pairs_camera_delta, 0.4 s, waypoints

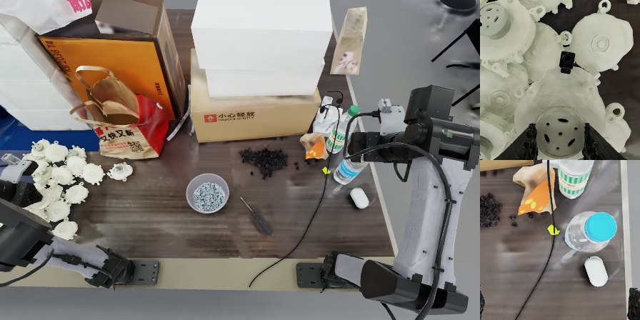R 323 -26 644, 0 2 100, 100 3 0, 94. L -610 111 763, 7 29 95, 99 9 -10, 30. Camera 858, 0 -45 -89

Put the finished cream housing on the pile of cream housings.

R: position x=+0 y=+0 z=+0 | L: position x=-12 y=-8 z=+14 rotation rx=+4.4 ry=-0.9 rz=+2.0 grip=-30
